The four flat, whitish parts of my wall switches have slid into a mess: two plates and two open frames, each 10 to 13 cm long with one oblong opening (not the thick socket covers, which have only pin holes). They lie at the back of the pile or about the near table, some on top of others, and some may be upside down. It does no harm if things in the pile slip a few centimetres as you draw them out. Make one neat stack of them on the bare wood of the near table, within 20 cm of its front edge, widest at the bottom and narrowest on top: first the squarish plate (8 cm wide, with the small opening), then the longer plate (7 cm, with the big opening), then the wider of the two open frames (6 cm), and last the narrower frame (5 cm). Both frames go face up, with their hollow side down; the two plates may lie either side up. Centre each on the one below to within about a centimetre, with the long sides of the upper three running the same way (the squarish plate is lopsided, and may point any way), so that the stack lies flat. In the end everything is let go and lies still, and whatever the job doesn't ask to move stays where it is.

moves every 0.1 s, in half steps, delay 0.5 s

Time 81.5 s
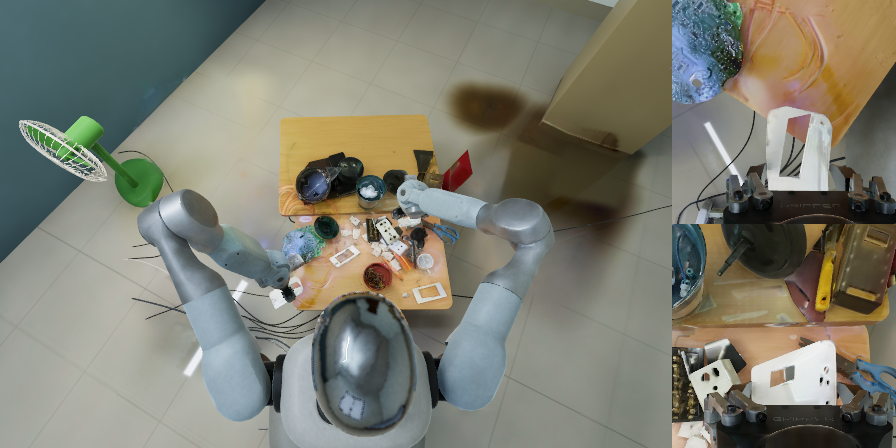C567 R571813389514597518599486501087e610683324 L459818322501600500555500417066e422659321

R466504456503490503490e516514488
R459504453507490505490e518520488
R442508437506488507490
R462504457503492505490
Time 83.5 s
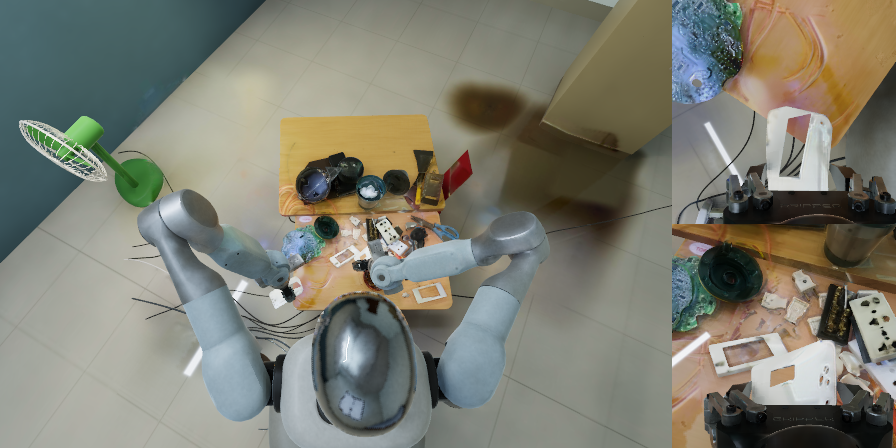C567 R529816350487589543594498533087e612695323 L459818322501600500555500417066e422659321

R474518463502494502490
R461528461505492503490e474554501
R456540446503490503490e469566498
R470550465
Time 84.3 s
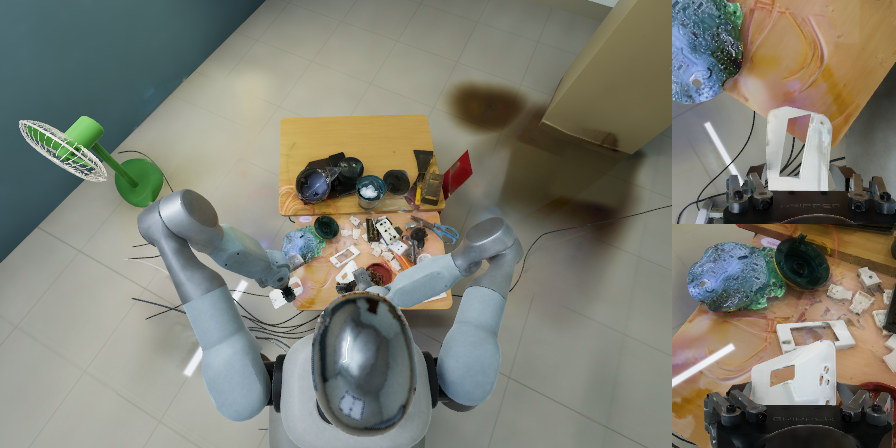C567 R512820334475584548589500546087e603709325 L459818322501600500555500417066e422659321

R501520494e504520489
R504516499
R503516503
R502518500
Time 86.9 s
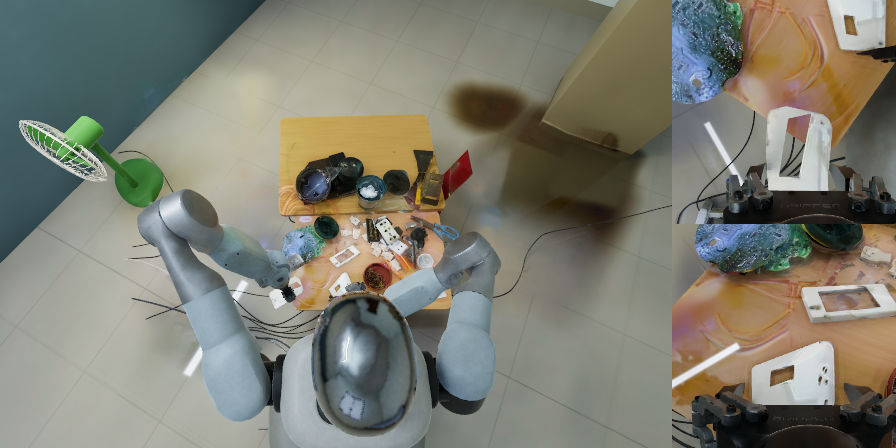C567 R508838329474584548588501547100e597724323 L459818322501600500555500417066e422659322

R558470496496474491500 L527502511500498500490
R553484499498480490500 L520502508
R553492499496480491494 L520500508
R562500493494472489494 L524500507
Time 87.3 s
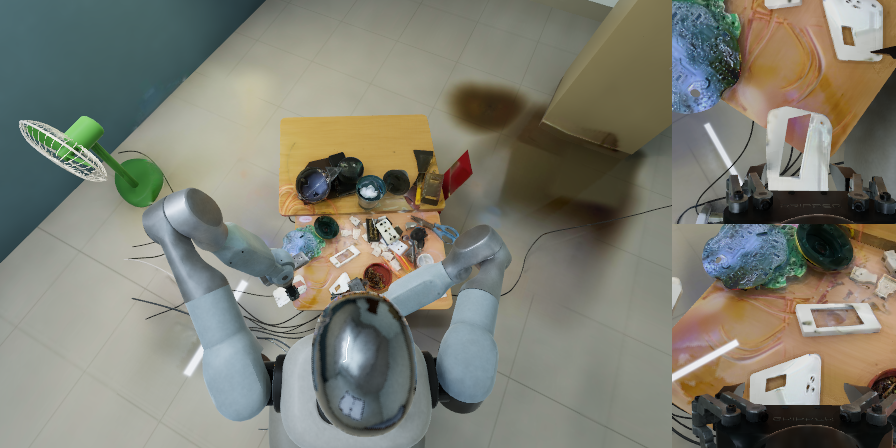C567 R510826329474585546587499550100e602716324 L462818324501600500555500417066e425660323

R556500502498482490500e544464474 L520500508
R553500501498482490500e543470470 L520502508
R560500493494474489500 L524502507498498500490
R553500501496482491500 L522502506
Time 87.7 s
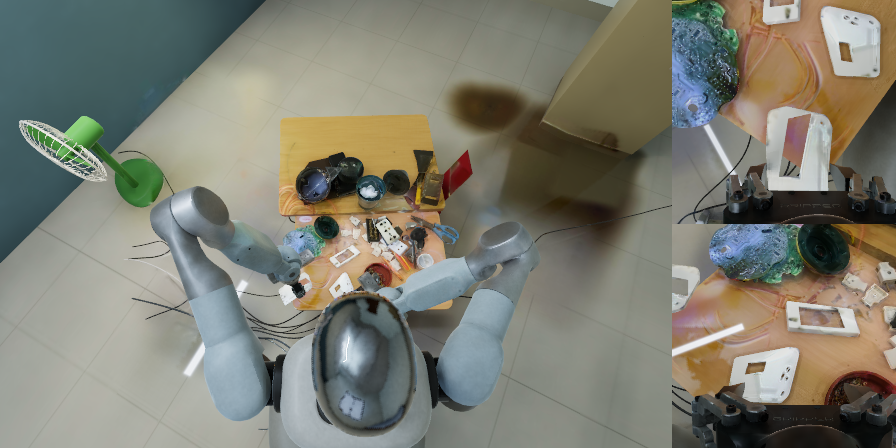C567 R520820329472587540578496563099e613704321 L467818325501600500556500417066e427660324

R554500503498482490495 L520502508
R567502498495472487495 L522502508
R558502504498482488500e524466477 L520500508
R557500506498482490500e520470477 L520502508
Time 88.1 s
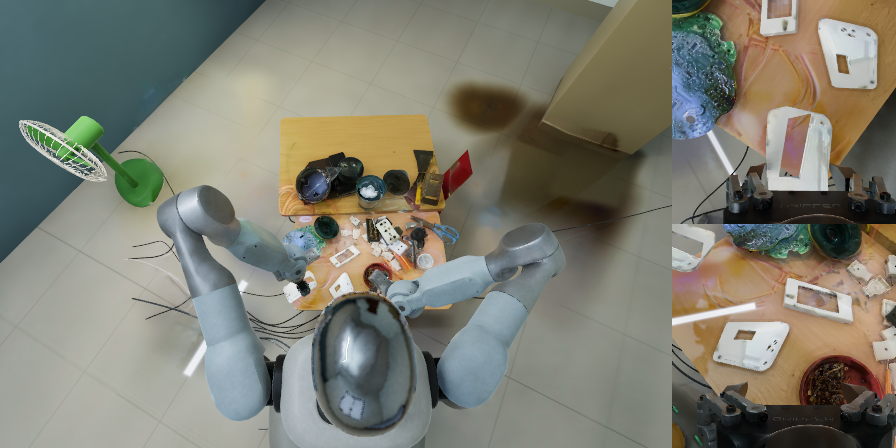C567 R531820328473591532565493576095e621695316 L471818327501600500557499418066e430661326

R565502496496474489500 L524504509
R559502506498482488500 L520502506500498500490
R556502502496482489495 L520502508
R567502500496474489495 L524504509
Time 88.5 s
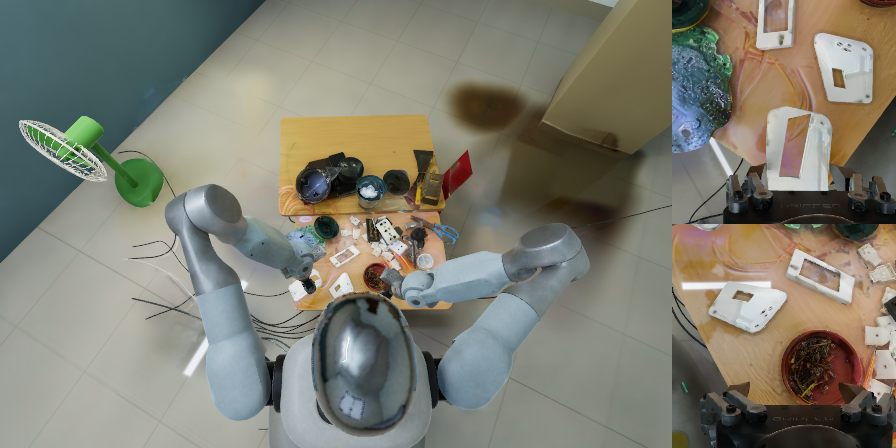C567 R542820327475594525551491586090e627686311 L476818329501600499557499418066e433662327

R559502506498482490500 L520504508e501514506
R558502504498482488500e487460505 L520506506e499516504
R567500498495474487500e481454508 L524506507
R556500504498480490500 L520504508
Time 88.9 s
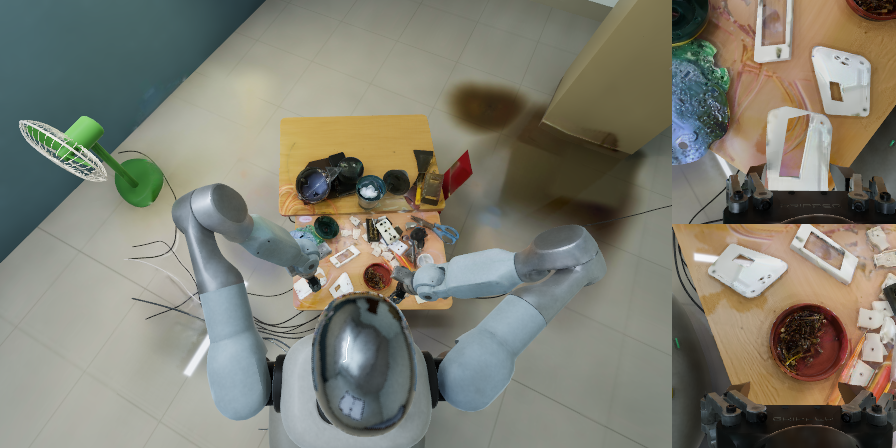C567 R553820326478596518536491593089e629679308 L480818330501600499558499418066e436663328

R558502504498480490495 L520506508
R567502498495474487495 L524508507
R558502502496482489500 L520506506
R552504503496482491500 L518506506e499518504
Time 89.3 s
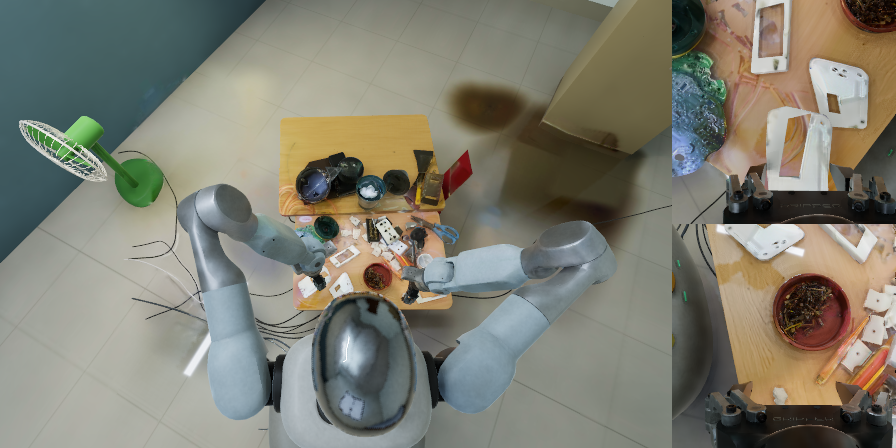C567 R564820326483598512519492598085e628672307 L484819332501600499558499418066e437666329

R555506501496478489500 L518508506500498500490e499520504
R558506502498480488500 L520508506
R533504501499488494500 L509506504
R527506500499492496500 L509504502
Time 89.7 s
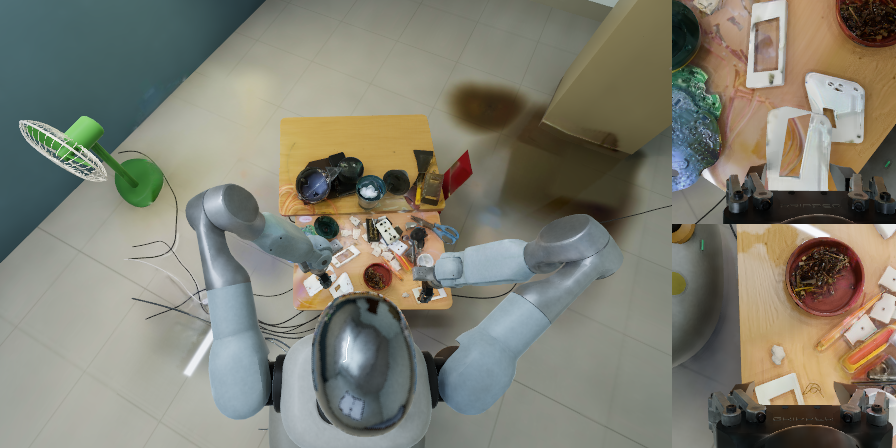C567 R576820326488599507503494600081e626665308 L489820334501600499558499418066e440668331

R527508500499490494500 L509504502
R531508500497490495500 L511504502
R524508499497490497500e502504500 L508504500
R522506499499494496500e505506497 L506504501
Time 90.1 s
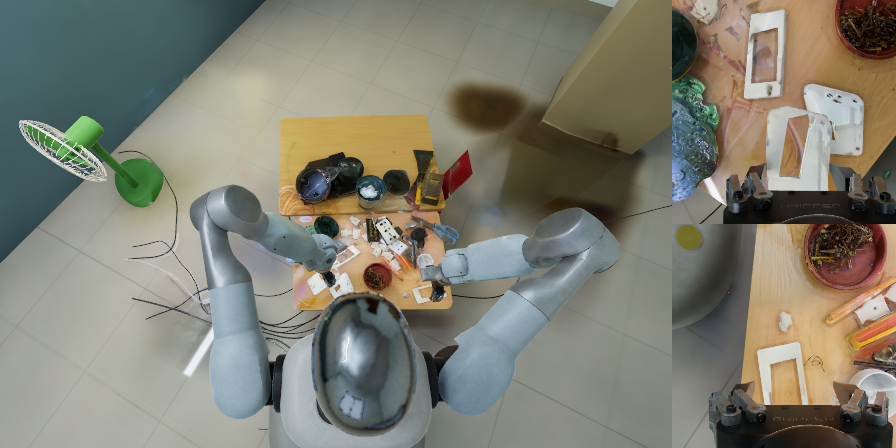C567 R585821326494600503489496599081e623662310 L492821335501600500558499419066e441670331

R516506499499496496500 L504504501e492512502
R514506499499494496500 L504504499e492512500
R516506499497494497500 L504502499
R516504499497496497500 L502502502
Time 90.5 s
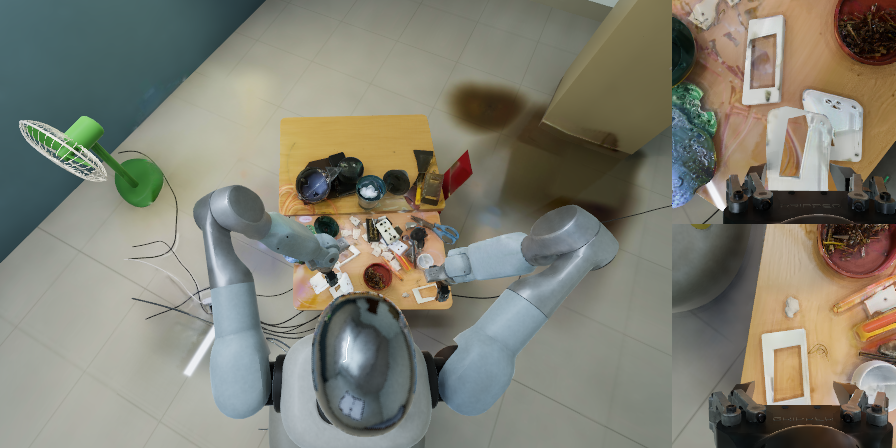C567 R590822326496600502482498598081e621661311 L494822336501600500558499419066e443671332

R515504501500496498500 L502502502
R508504498e507504494
R506502499e507504494
hold
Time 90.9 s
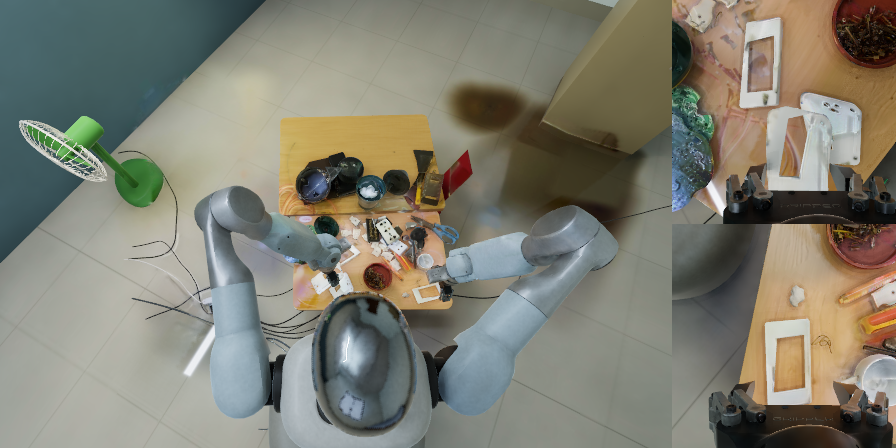C567 R593823325498600501478499598081e622662311 L495822336501600500558499419066e442673332

hold
hold
hold
hold
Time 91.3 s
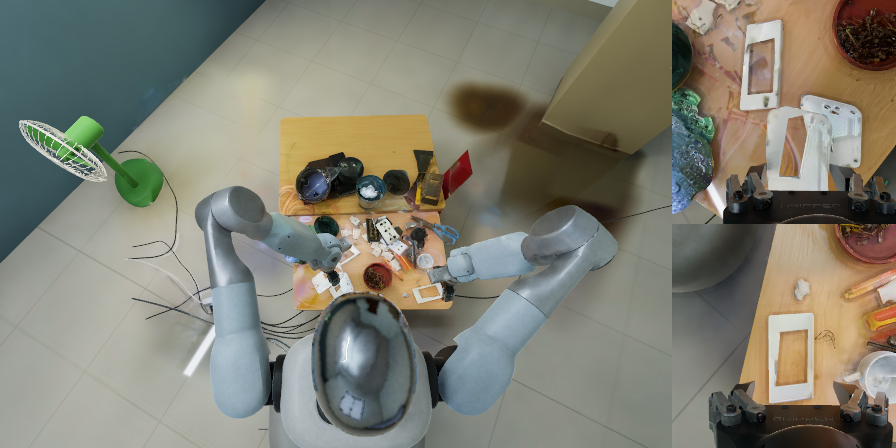C567 R594823325499600500476500597081e621662311 L496822336501600500558499419066e443673332

hold
R491518498 L519512492
R483536495 L537522484
R483542495 L549532479
R489536498500498500500 L544532485e514552507
R494528501 L536528486e503552505
R494522501 L530522487
R494518501 L523518491
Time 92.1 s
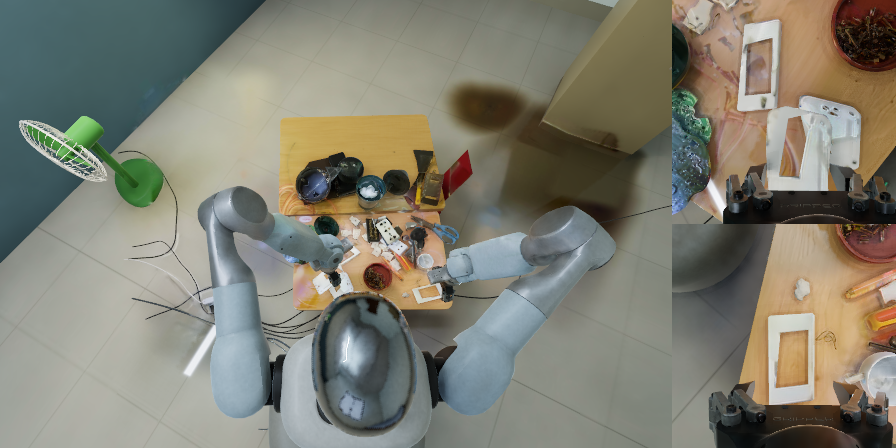C567 R594826325499600500476500597081e621664312 L498824335500600500558499419066e444675333

R496510501 L513510495
R498510502 L506510499e487524499
R499512504 L503514503e483528497
R498512502 L502516500
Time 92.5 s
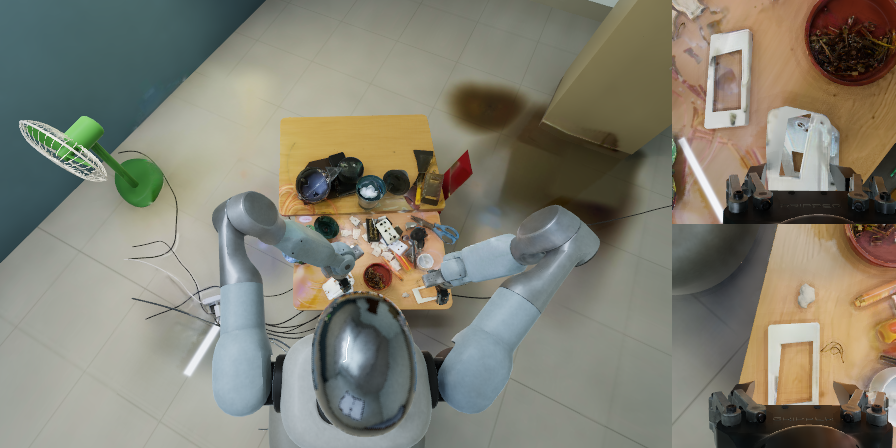C567 R591833324499600500475500597081e620670315 L506830332501600499558499419066e448684334

R498508502 L500512500
R498508502 L500512502
R498508502 L500512502
R498508502 L500512502
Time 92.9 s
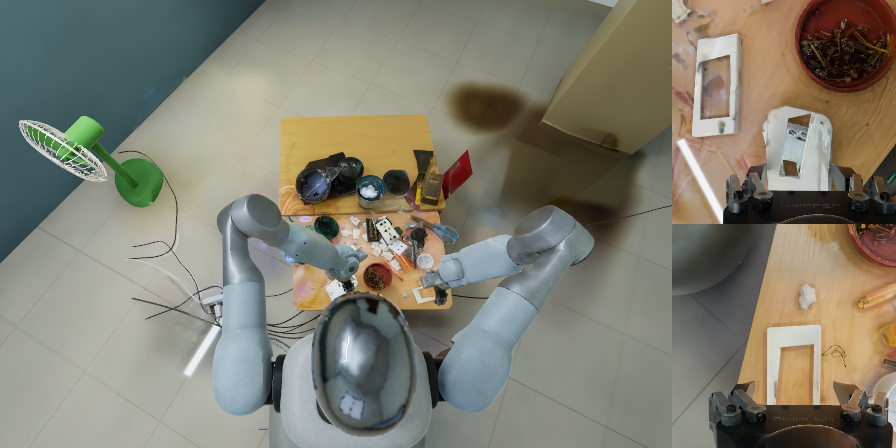C567 R591835324499600500475500597081e619673317 L508832331501600500558499418066e449688335

R498506502e505510497 L500510500e491518498
Re507506496 L500504500e489514498
hold
hold
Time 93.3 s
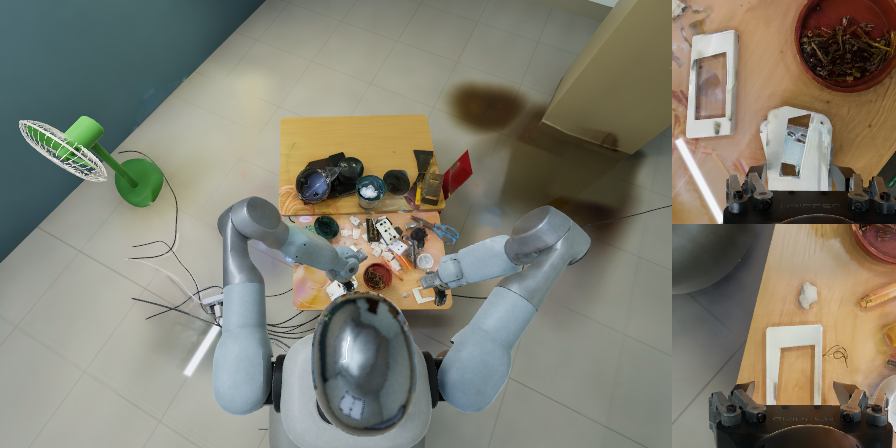C567 R591837324500600500475500597081e619675317 L508835331501600499558499419066e449691334

hold
R500500500500500498465 L498500502500500500517
R500500500500500500465 L498500502500500500517
R498500498500500500475 L500500502500498500514
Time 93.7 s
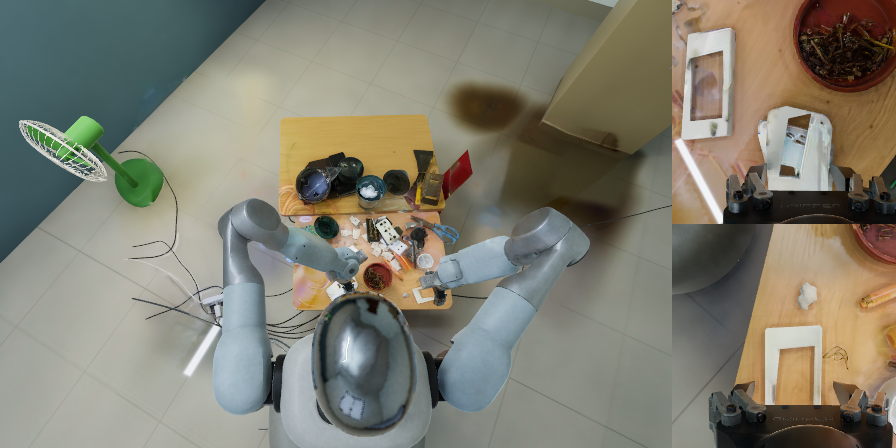C567 R591838325499600500475500597081e619676317 L509836331501600499558499419066e448693334

R500500500500500500488
R500500500500500500488
R500500500500500500488
hold
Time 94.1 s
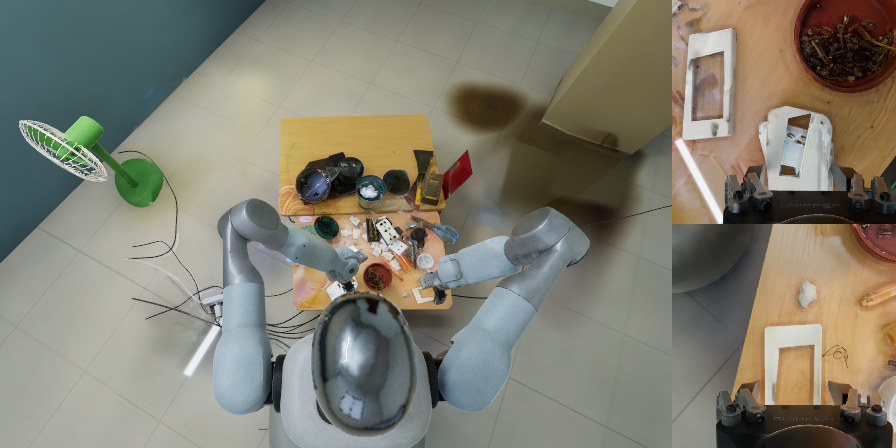C567 R591838325500600500475500597065e619676317 L509836331501600499558499419073e448693334

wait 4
R500478500 L500480500
R500456500 L500460500
R482428500500498500490 L482434500
R465412497500494500490 L462420496
R440436498500492502490e499460488 L445440493
R430470497500490502490e488492509 L440466488
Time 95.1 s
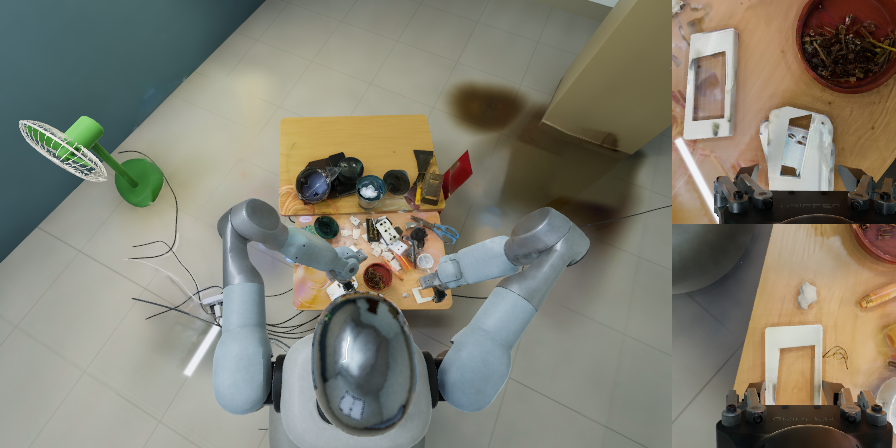C567 R591837325500600500475500597059e619675317 L509836331501600499559499419082e447692334

R425486493498490502490 L435482485
R425492493498490500490 L436482487
R423498496500490500490 L436482489e474448483
R423500496500490502490 L436482487e485442485
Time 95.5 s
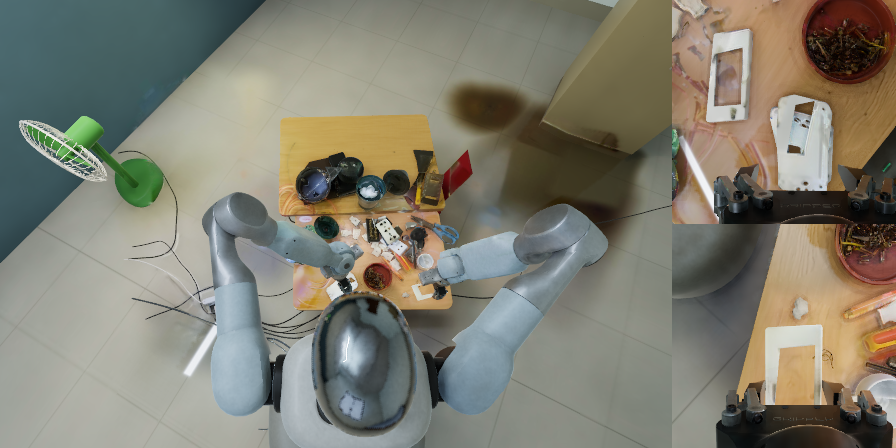C567 R587824325500600500473500596059e620665314 L504824331501600500559499420082e441683333

R425500495498490502490 L433480492
R425500495498490502490 L432482490
R426500497500490502490 L436482489e477454478
R426500499500490500490e432502537 L436482487e485448479
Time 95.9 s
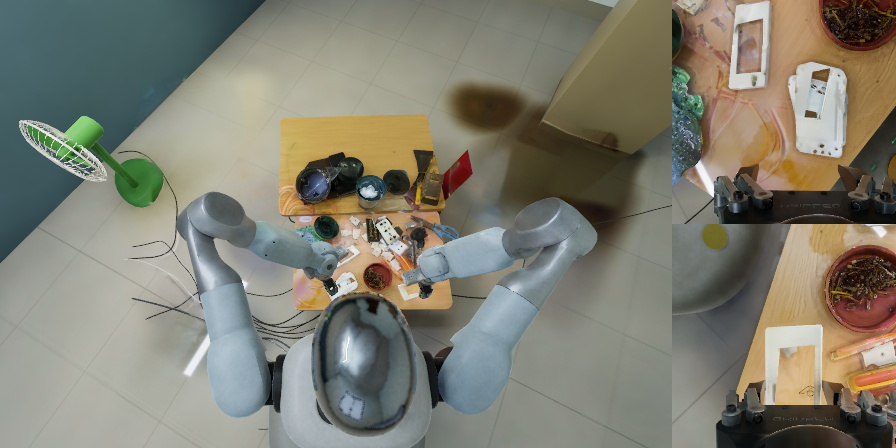C567 R573821325500600500467500594059e615665318 L491820329501600499559499419082e430677329

R424498498500490500490e422498537 L430480490
R427498503500490502490 L432482488
R431500500500490502490 L436482489
R429500501500490500490e431506523 L436482489e486456472
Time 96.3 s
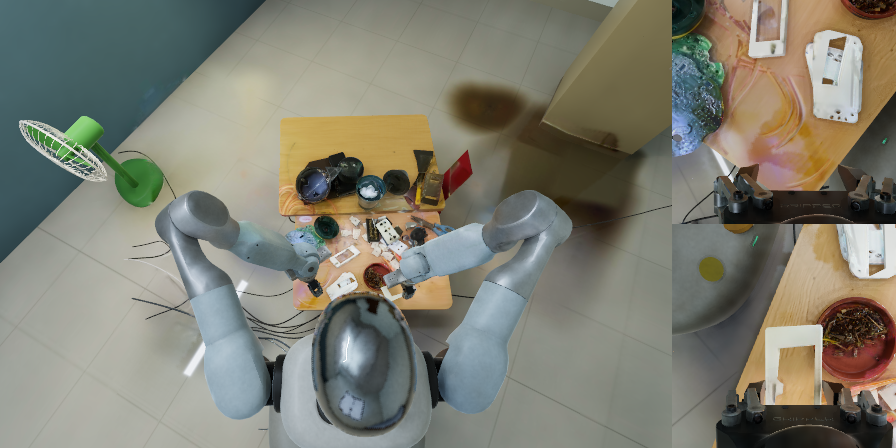C567 R558821324499600500460500592059e606668324 L478816327501600499559499419082e424668325

R430500498500490500490e431502521 L441484490e495456477
R456500503502494500490 L458488495
R468500503500496500490 L468490493
R465500501 L470490494
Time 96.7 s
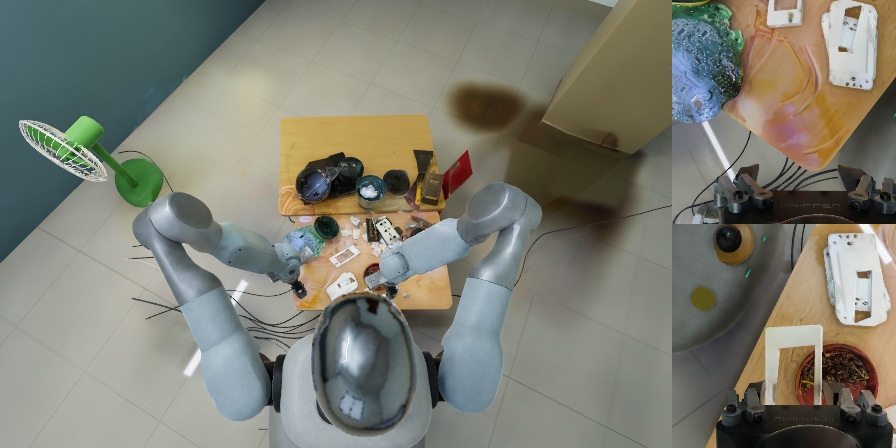C567 R543821324499600500454499589059e593669331 L465813325501600499559499419082e419660320

R464500502500496502490 L470490494e506476491
R471500500 L477492497e513476495
R477500499500496500490e472498504 L477494497
R482500500e472496504 L483494495
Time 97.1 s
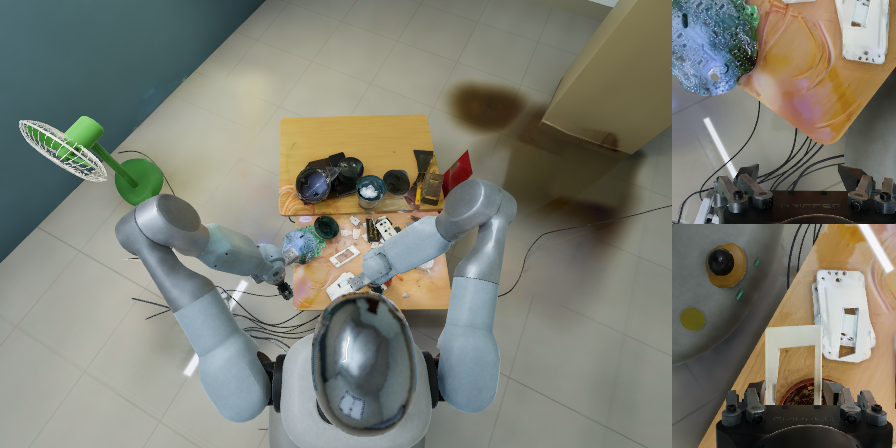C567 R532821323499600500449500586059e582670334 L455810323501600499559499419082e416654315

R486500503 L487494497
R489500504 L489496498
R486500503500498500490 L489496498e510488500
R486500501 L489496498e510488500
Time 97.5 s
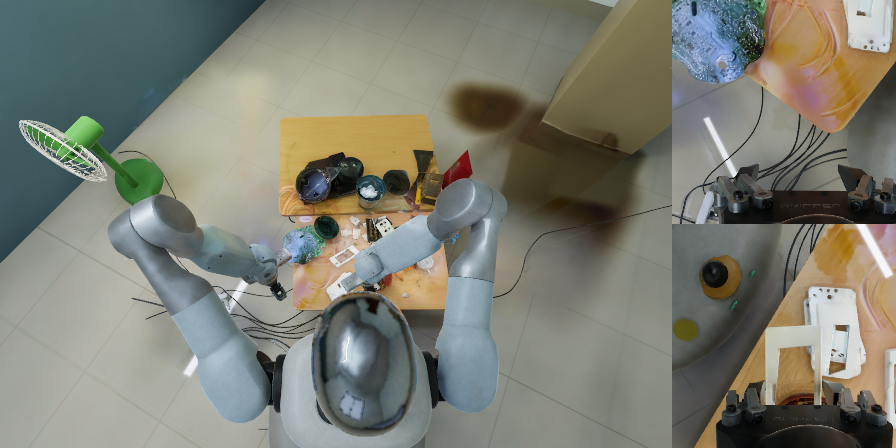C567 R526821323499600500447499585059e578671335 L450809323501600499559499419082e415650313

R488500501 L489496496
R492500500 L493498497
hold
hold
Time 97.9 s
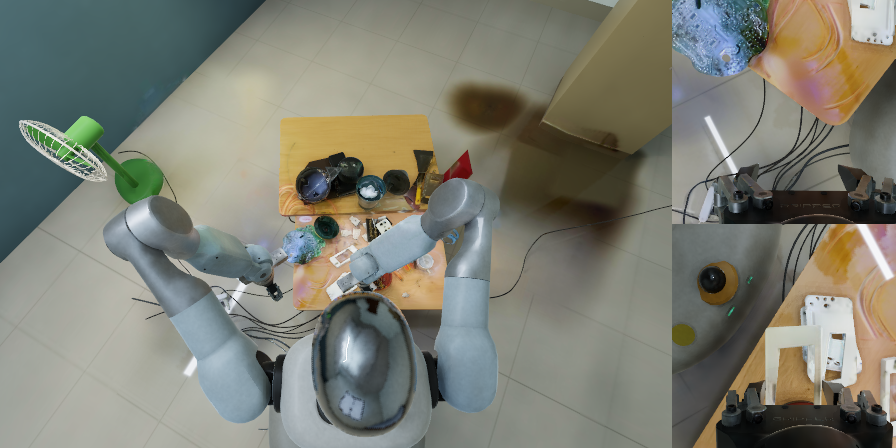C567 R523821323499600500446499584059e575670335 L448808322501600499559499419082e415649312

hold
R481510508
R463520516500498500490
R454528522
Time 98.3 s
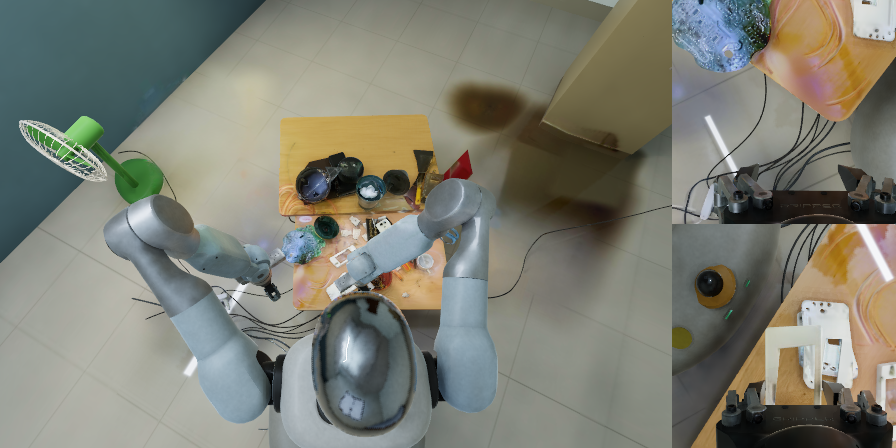C567 R521821324499600500446499584059e573671336 L446808322501600499559499419082e416648312

R458530523
R465526520e489540504
R473520516e499538504
R478518511
R490510508
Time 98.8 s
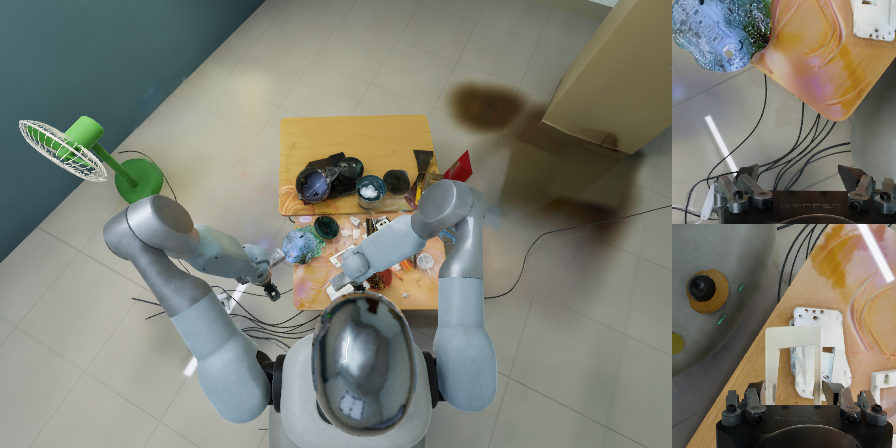C567 R516823325499600500445500584059e569674337 L446808322501600499559499419082e416647312

R495510503
R498514502
R498514500
R500514502e510522500
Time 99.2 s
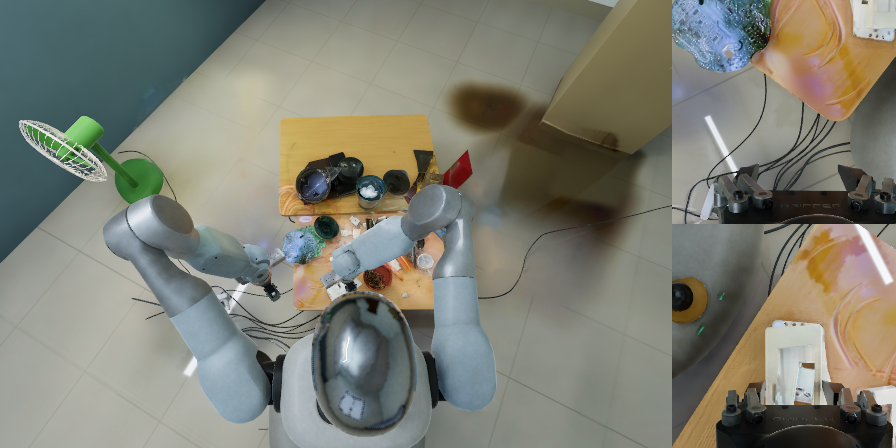C567 R510828328499600500445500584059e566680338 L446808322501600499559499419082e416647312

R498512502e515524501
R500512500
R498512502
R498508502
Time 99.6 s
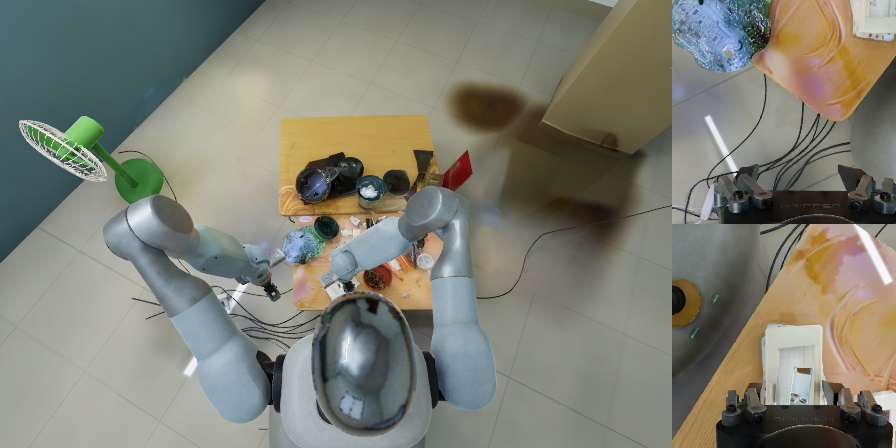C567 R509831329499600500445500584059e565683338 L446808322501600499559499419082e416647312

R500504502
hold
hold
hold
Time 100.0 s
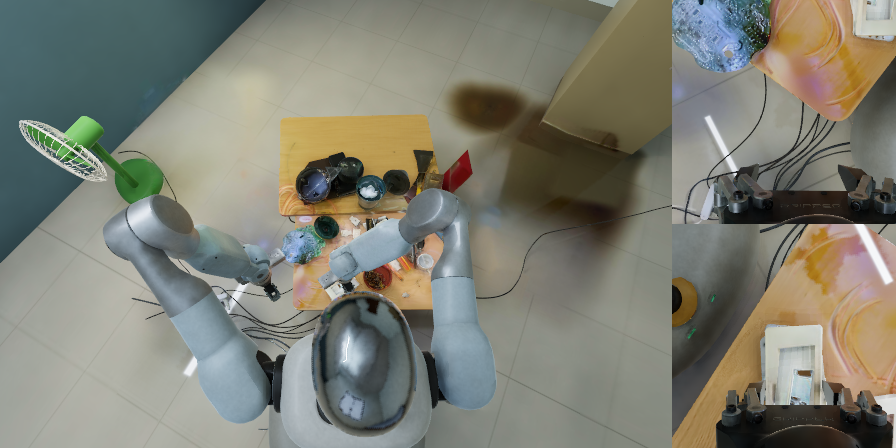C567 R508833329499600500445500584059e566687338 L446808322501600499559499419082e416647312

R502500502502498500517
R500500502500498500517
R500500498500500500514
hold
hold
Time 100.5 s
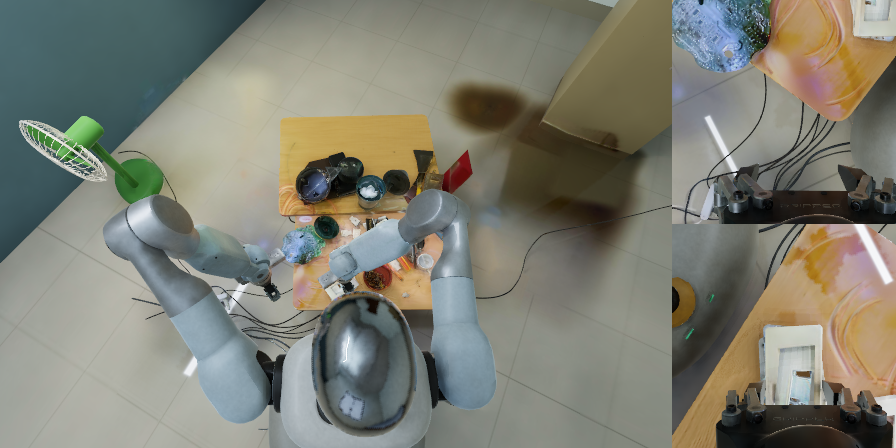C567 R508834329499600500445500584059e566687338 L446808322501600499559499419082e416647312

hold
hold
hold
hold
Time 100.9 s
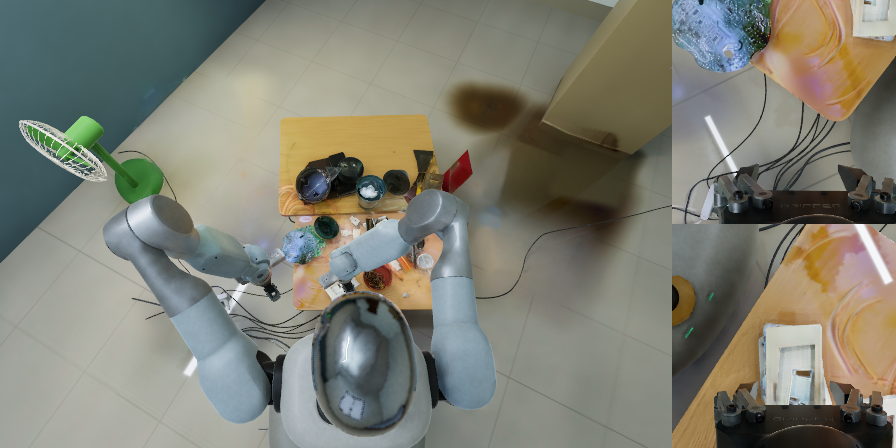C567 R508834330499600500445499583074e566687338 L446808322501600499559499419082e416647312

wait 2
R500476502
R500452502
R504452530
R510466555
R515474570e524482497
R516484576e524496499
R514494575500504500500
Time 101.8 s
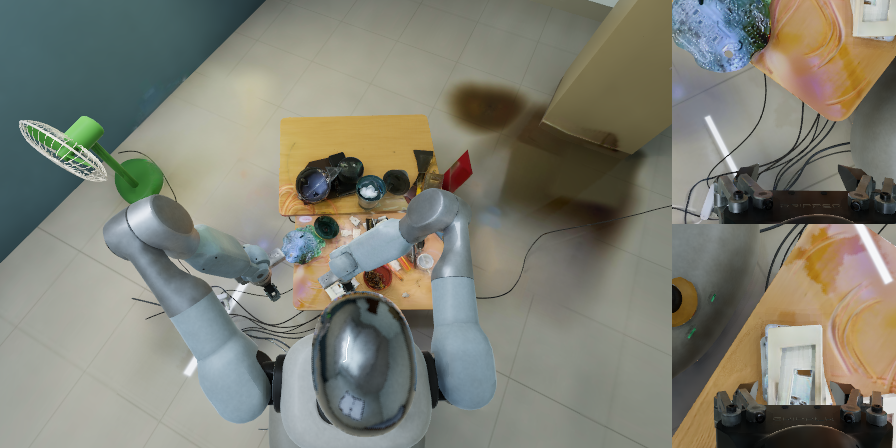C567 R508831329499600500445499584075e567685338 L446808322501600499559499419082e416647312

R512498575
R512500559
R512500548502502498494e516518501
R511500543502502498494e520522500
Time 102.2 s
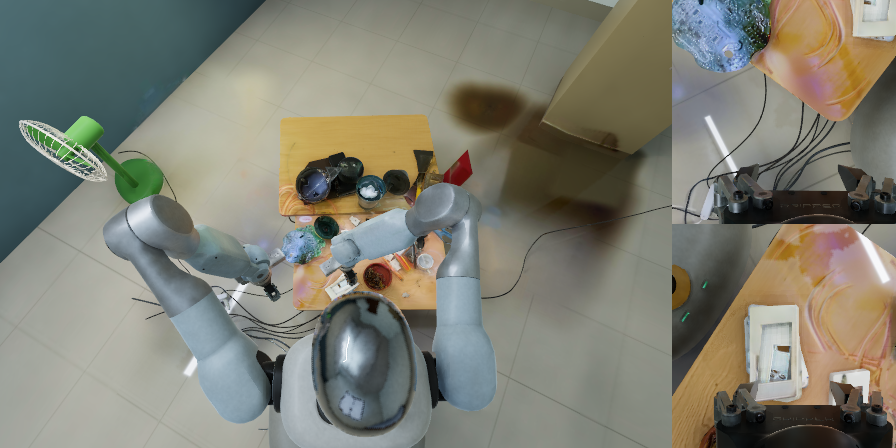C567 R510824339499600500444500583075e570679337 L446808322501600499559499419082e416647312

R506500540500504500495
R505500532
R504500528
R504502520e514516499
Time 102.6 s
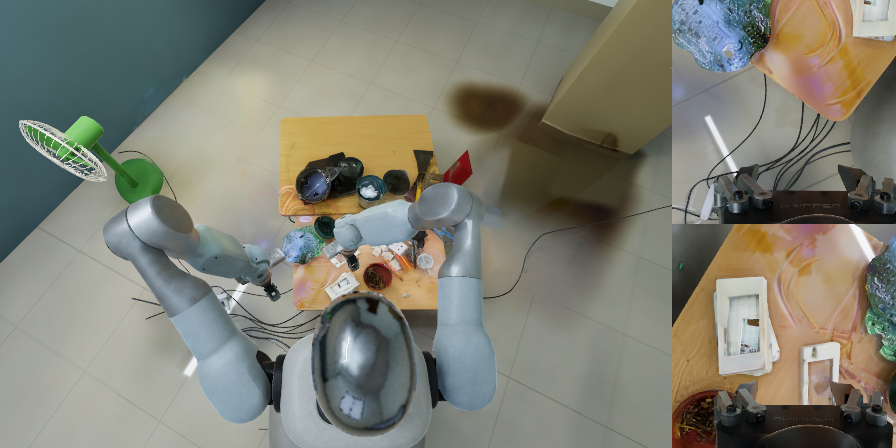C567 R512823351499600500445500584074e571679337 L446808322501600499559499419082e416647312

R505502515e518520498
R502502512
R503500514
R503500514
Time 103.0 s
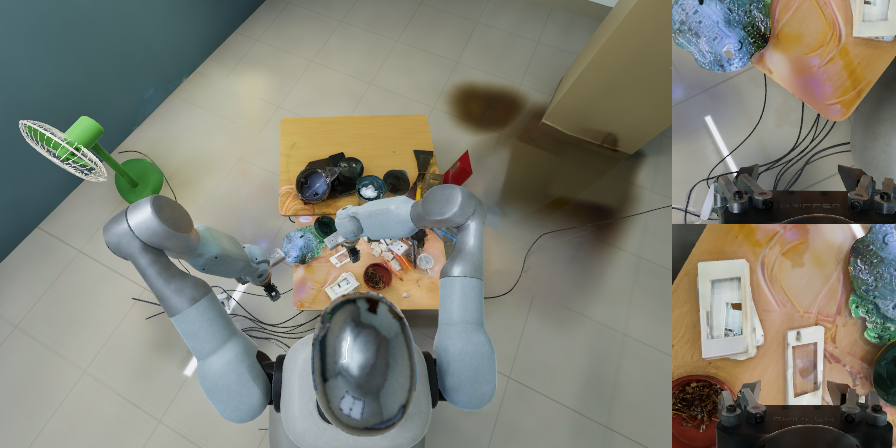C567 R513823358499600500447500585069e573682337 L446808322501600499559499419082e416647312

R505500513
R504502509e512516499
R503502505e512516499
hold
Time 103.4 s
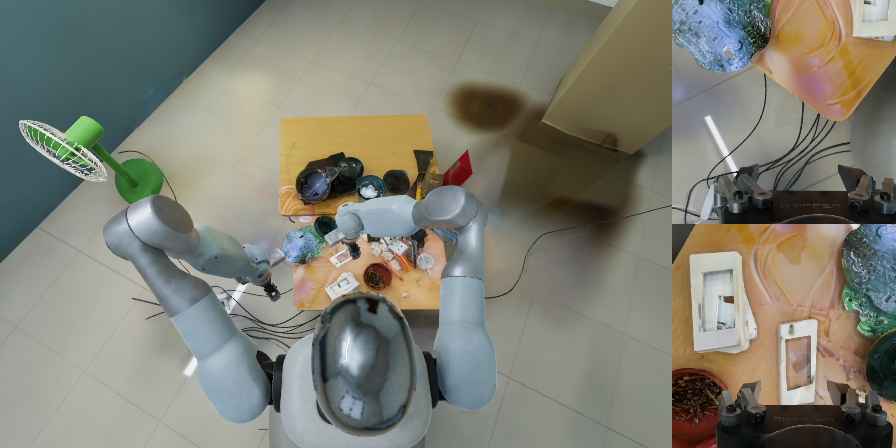C567 R514823361500600500446500584069e575684337 L446808322501600499559499419082e416647312

hold
hold
hold
hold
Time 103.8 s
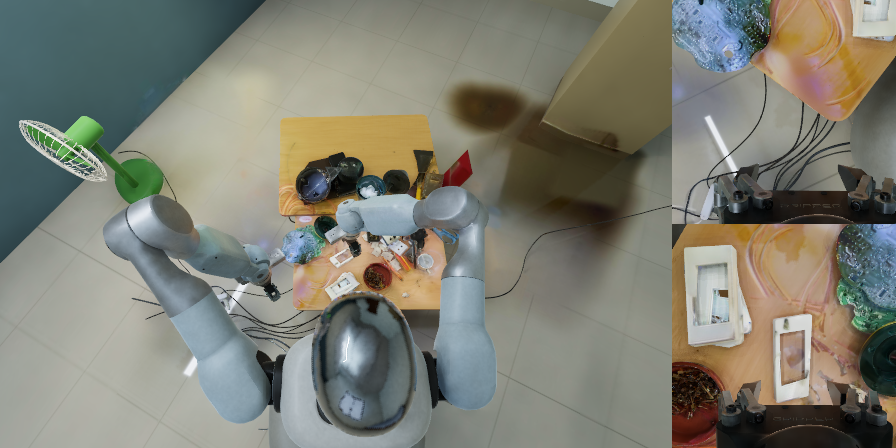C567 R514823363500600500446500584069e576686337 L446808322501600499559499419082e416647312

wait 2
R493518495
R486534491
R483542487
R491536494e498542498
R495530497e505540497
R493524495
R493516497
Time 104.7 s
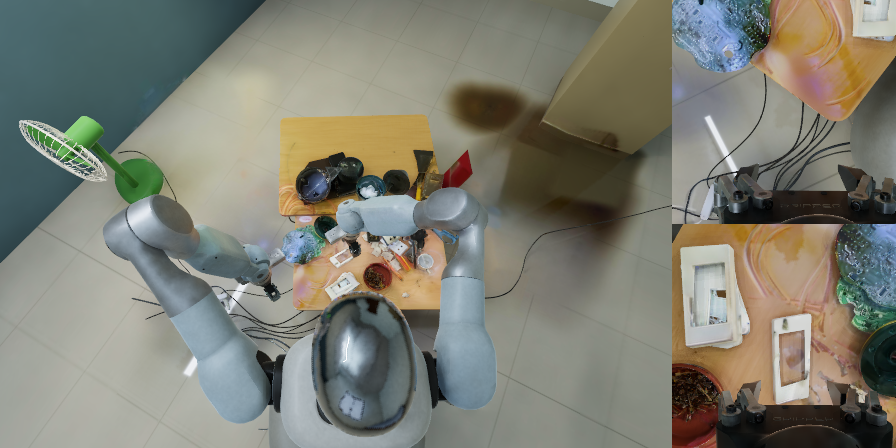C567 R514825363500600500447500585069e576688337 L446808322501600499559499419082e416647312

R496512501
R496512501
R498514500e507522496
R498514498e509524496
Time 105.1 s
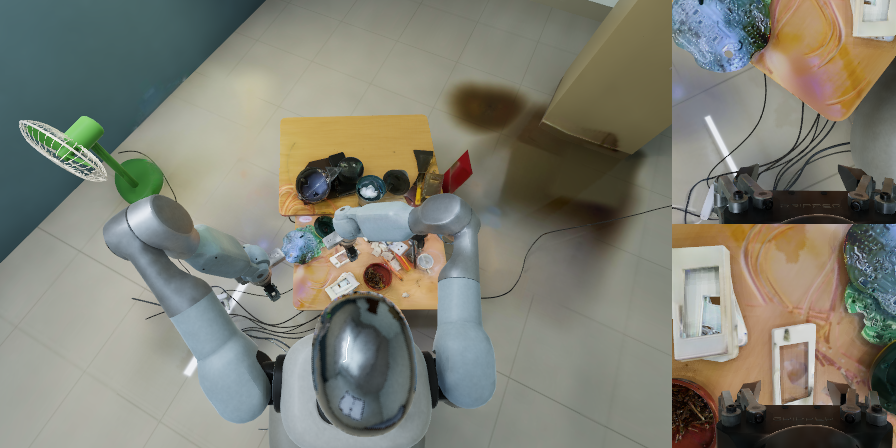C567 R512832361500600500446500584069e575695337 L446808322501600499559499419082e416647312

R499512496
R498510500
R498506502500500500467
R498502500500500500467
